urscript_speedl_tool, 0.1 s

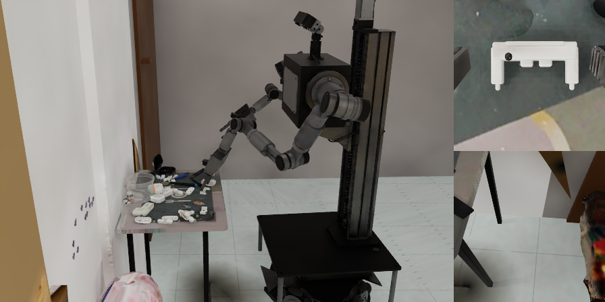R -18 709 2193, -79 62 -5, -10 -4 99, 92. L -91 824 1844, -41 90 12, 29 0 96, 64. Camera 860, 0 34 94, 100 0 0

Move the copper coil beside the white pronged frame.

speedl(in_tool([0.000, 0.000, 0.000, 0.00, 0.00, 0.00]), a=5) # right
rq_move(0) # right
speedl(in_tool([0.038, -0.174, -0.129, 0.02, -0.36, -0.02]), a=5) # left
rq_move(97) # left
